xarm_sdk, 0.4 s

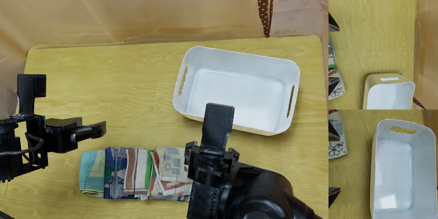R 295 -71 198, 39 15 -91, 18 -98 -8, 70. L 244 200 247, 49 -17 -85, 15 -95 27, 70. Camera 218 -135 860, 18 29 -94, 38 -90 -20
right.set_servo_cartesian([294.9, -71.5, 197.6, -174.8, -24.0, 8.5])
right.set_gripper_position(560)
left.set_servo_cartesian([244.4, 200.1, 246.9, 162.6, -26.4, 16.7])
left.set_gripper_position(555)

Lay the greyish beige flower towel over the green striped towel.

right.set_servo_cartesian([299.3, -73.2, 202.4, -175.8, -24.6, 8.2])
left.set_servo_cartesian([247.1, 205.4, 252.3, 163.2, -26.9, 15.8])
left.set_gripper_position(560)
